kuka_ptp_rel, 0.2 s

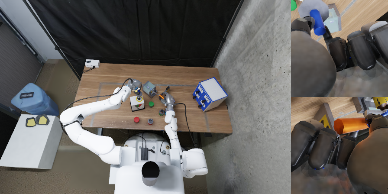R joints -67 -1 -11 -109 -51 -14 1, 588 -93 91, 50 54 -68, -77 64 -6, 17, tips -54 -151 226, -52 -176 224, -27 -140 130, -8 -146 122, 9 -152 116. L joints -25 68 90 -137 9 41 -28, 531 100 251, 0 0 -100, 100 -8 0, 15, tips -56 159 216, -57 184 216, -28 152 127, -8 157 118, 9 162 111. Camera -86 39 1314, 47 1 -88, 3 -100 1

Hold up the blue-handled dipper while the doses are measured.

R: GRIP(0.0)
L: PTP_REL {A1 -0.01, A2 0.01, A3 -0.01, A4 -0.14, A5 0.02, A6 0.11, A7 -0.04}
L: GRIP(0.0)
